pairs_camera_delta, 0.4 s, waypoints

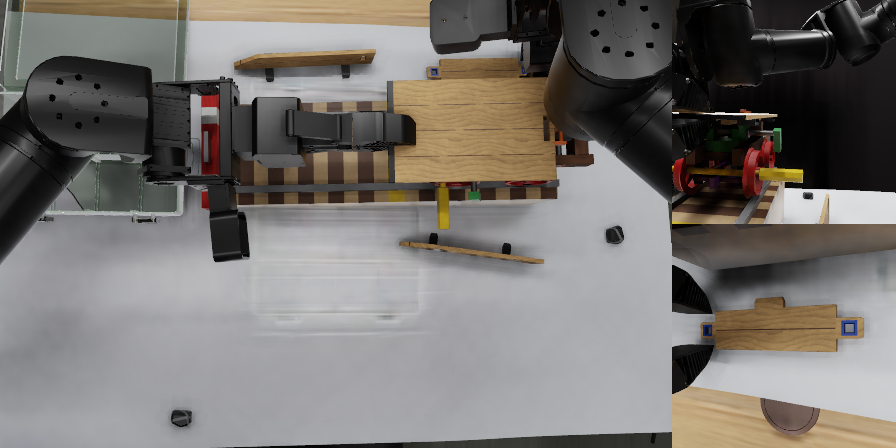R 243 -192 722, 17 6 98, -4 -100 7, 26. L 64 -89 572, 100 -2 -3, 3 5 100, 4. Camera 699, 9 -7 -99

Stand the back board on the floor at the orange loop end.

R: position x=+0 y=+0 z=+3 rotation rx=+0.1 ry=+0.0 rz=+0.0 grip=-26 | L: position x=+0 y=+0 z=+0 grip=-4
